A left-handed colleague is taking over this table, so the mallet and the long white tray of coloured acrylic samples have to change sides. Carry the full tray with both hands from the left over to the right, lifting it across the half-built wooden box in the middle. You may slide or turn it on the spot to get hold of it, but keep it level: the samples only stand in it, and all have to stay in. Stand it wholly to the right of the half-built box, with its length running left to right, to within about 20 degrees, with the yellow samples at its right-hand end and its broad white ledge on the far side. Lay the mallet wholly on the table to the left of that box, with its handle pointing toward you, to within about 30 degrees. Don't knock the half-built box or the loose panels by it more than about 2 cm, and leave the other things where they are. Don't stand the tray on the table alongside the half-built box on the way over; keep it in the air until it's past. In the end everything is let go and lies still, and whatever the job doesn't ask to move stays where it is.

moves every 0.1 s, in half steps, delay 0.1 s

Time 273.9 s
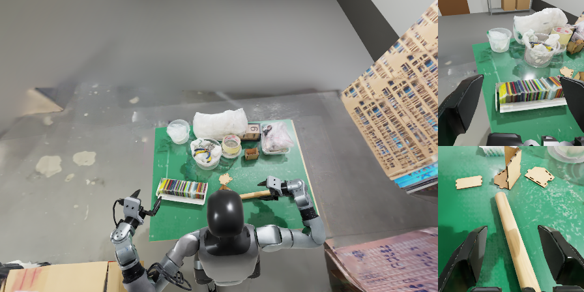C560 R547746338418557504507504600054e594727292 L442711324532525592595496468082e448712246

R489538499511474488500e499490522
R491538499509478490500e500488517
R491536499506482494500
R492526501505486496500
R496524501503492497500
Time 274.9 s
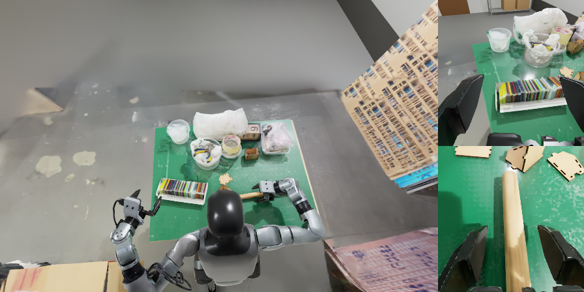C560 R544757338424564492486496599054e594726297 L442711324532525592595496468082e448712246

R499506503502498499460
R499502503502498499461
R500502500500498500478
R500502500502500499478
R501502502502500499478
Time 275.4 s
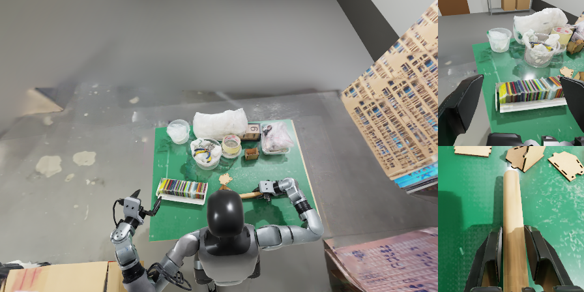C560 R544758338424564492485495599022e593727297 L442711324532525592595496468082e448712246

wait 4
R500494500
R500488500
R502472495499502498490
R506458492
R507456485500506500490
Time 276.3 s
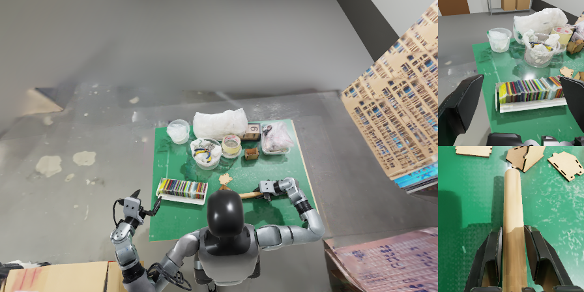C560 R545755337426566492486496599022e594724296 L442711324532525592595496468082e448712246

R509460482501508502490e509442471
R511468482502510499490e508444468
R507470483504510501490
R504476480506510504490
R505482477505512502490
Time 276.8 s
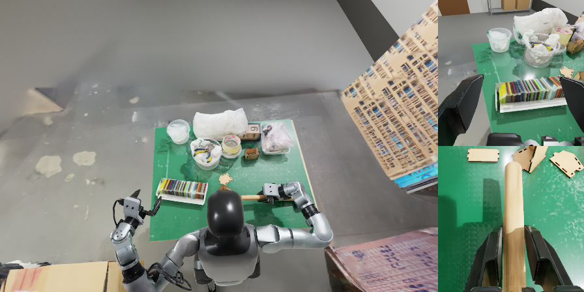C560 R548752332426567496494498600022e596716289 L442711324532525592595496468082e448712246

R505486466506512504490
R508494455505512502490
R510510454504510501490
R510522456502508499490
R507530470
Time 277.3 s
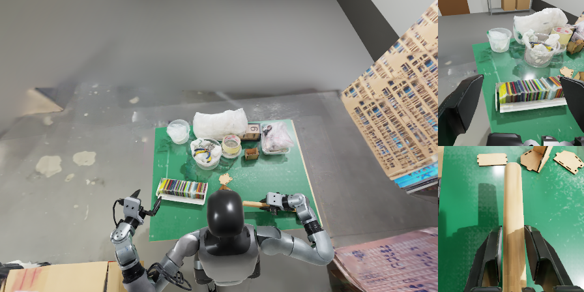C560 R550752323424565507505495600022e595720275 L442711324532525592595496468082e448712246

R504534480
R502530487
R503524490
R502516493494504502490
R502510495e501490497
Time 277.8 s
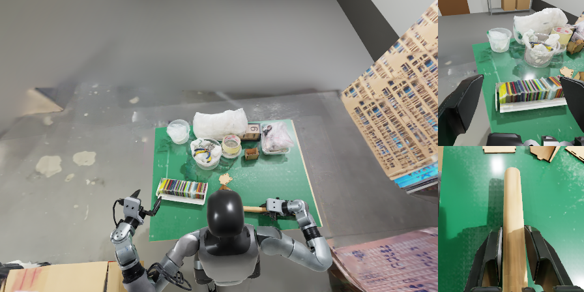C560 R550757321425565507504494600022e594722272 L442711324532525592595496468082e448712246

R502506495e501488497
R500502494
R498500494
R498500494
R498500494
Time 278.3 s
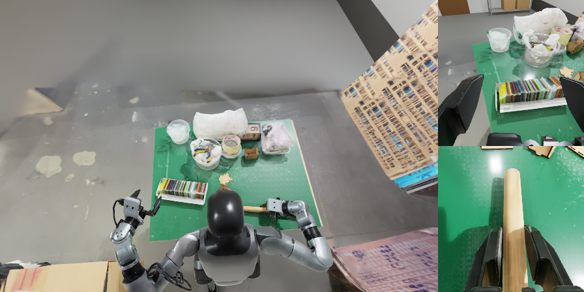C560 R550757321425565508506494600022e594721272 L442711324532525592595496468082e448712246

R499500496
hold
hold
hold
R499502498500500500522
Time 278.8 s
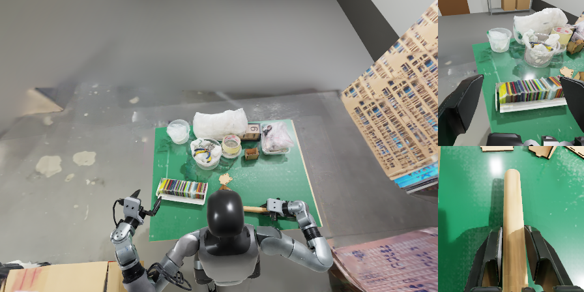C560 R550757321424565508506495600022e594721271 L442711324532525592595496468082e448712246

R500502500500500500522
R500500500502498499518
hold
hold
hold
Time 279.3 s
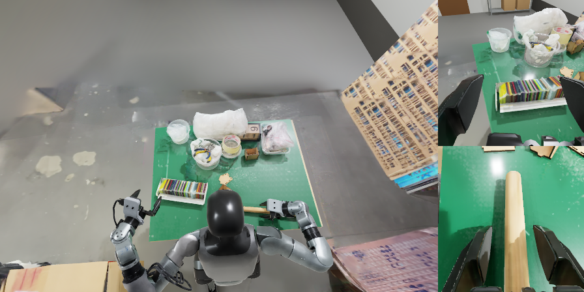C560 R550758320424564507506496600044e594721271 L442711324532525592595496468082e448712246

hold
R501492502
R501484504
R496460512501500504500
R488440519501500510500
R473432539504498518500
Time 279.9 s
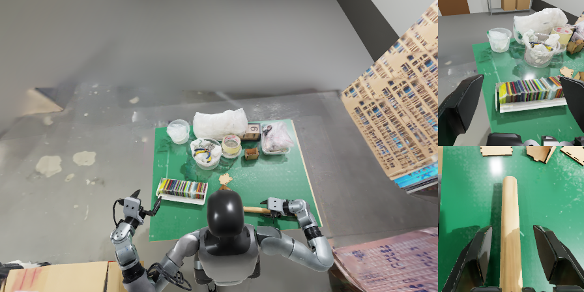C560 R550754321424564508506495600044e594720273 L442711324532525592595496468082e448712246

R463434557507498525500
R459448565506500530491 Le492512507
R458466561502504529491 Le490514508
R456476555501504527486
R454482552502506525490
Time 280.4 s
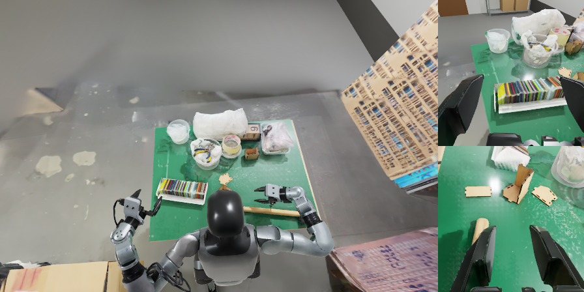C560 R542742334414550509505489599033e596718285 L443711324533524591594496467082e447714247

R445482544499508522486
R439482538498510518490
R434482525495510510487
R434484516493512504491
R437488509491512499487 Le490512508
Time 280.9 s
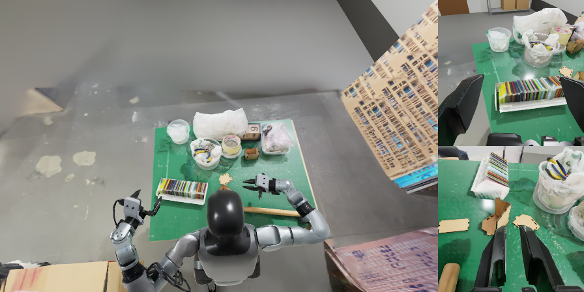C560 R527735343409537516513487598009e594719297 L442711324532525591595496468082e446714247

R441492506492512496491 Le491514510
R447498506491510493500
R449500507491508493500
R451506511490508491500
R451512513490508489500
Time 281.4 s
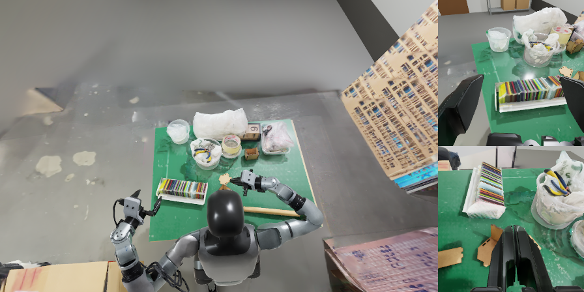C560 R514732346411540521518489598000e590720309 L442711324532525591595496468082e445715248

R449516518491508486500
R449520524492506484500
R447524535493506481500
R445528542495504479500 Le493510509
R440530548499500473500 Le491512510
